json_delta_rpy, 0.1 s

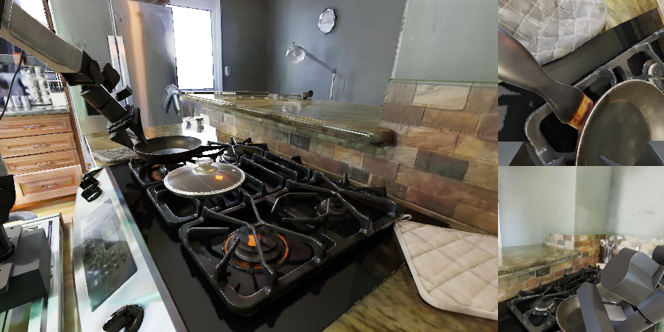R 313 257 90, 59 15 -80, 75 -48 46, 38. Camera 167 -536 307, 53 77 -36, 82 -57 1

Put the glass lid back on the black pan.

{"arm": {"rotation": {"roll": -0.1, "pitch": 0.2, "yaw": 0.0}, "grip": 0.51}}
